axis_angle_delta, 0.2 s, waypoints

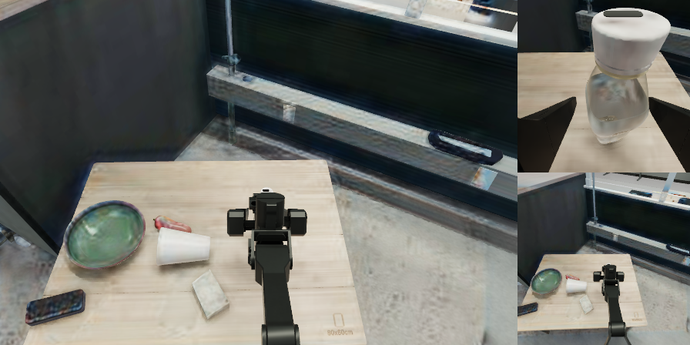R 570 -29 132, 83 -4 -56, -5 -100 0, 86. Camera 99 37 841, 65 -6 -76, -7 -100 3

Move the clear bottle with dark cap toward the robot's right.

position: 0.3 0.0 -0.2; rotation: -0.20 -0.44 -0.88 0.1; gripper: 4.6
